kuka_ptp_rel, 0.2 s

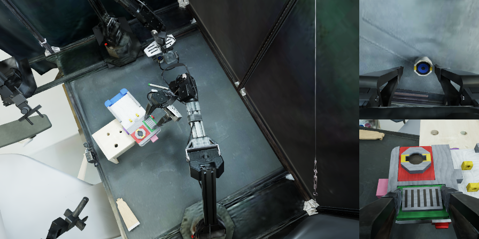R joints -18 39 -28 54 113 -117, -27 -16 174, -85 -25 -46, -28 96 -1, 43. L joints 46 -11 53 1 47 37, 165 322 30, 1 -1 -100, -99 -13 -1, 54. Camera -40 -298 1037, 13 27 -95, 90 -44 0

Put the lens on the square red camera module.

R: GRIP(0.0)
L: PTP_REL {A1 0.06, A2 0.65, A3 0.15, A4 0.01, A5 -0.80, A6 0.06}
L: GRIP(54.7)
